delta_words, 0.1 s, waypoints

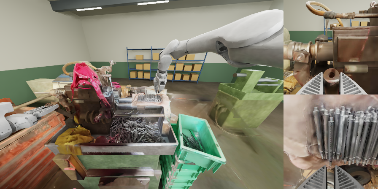R 150 314 682, 3 88 47, -100 0 5, 14. L -549 283 406, 1 15 99, 100 1 -1, 29. Base. Camera 359, 0 45 89, 100 0 0

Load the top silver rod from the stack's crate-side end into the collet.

R right 0 tipaway 0 open 1 L left 1 down 1 close 29 B500500499
